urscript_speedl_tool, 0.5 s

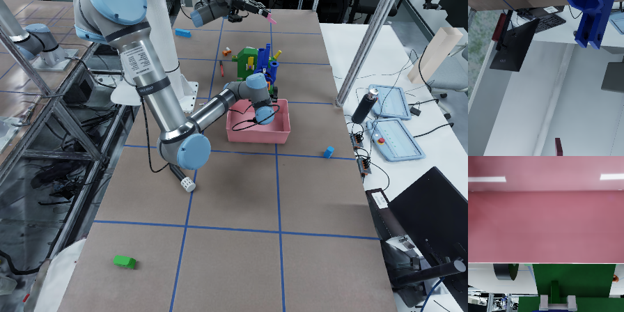R 145 832 969, 7 41 91, -100 0 8, 49. L 141 506 1109, 75 12 -65, 59 31 74, 14. Camera 1012, 0 82 57, 100 0 0

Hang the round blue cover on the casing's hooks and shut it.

speedl(in_tool([-0.011, -0.001, 0.001, 0.01, 0.19, 0.00]), a=5) # right
rq_move(230) # right
speedl(in_tool([0.000, 0.000, 0.000, 0.00, 0.00, 0.00]), a=5) # left
rq_move(254) # left
